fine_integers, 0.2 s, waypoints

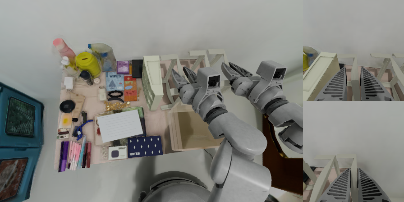R 871 -121 220, 87 5 -50, 6 -100 0, 19. L 850 83 217, 85 15 -50, 17 -99 0, 42. Base. Camera 572 257 677, 32 -11 -94, -7 -99 10
87105,-12120,21960,-26909,-720,-15562,1905,84967,8307,21664,-26419,-2249,-15229,4182,0,0,0

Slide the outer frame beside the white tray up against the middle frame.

87104,-12135,21959,-26911,-717,-15564,761,85044,8255,21473,-26441,-2248,-15230,4021,-7,0,0
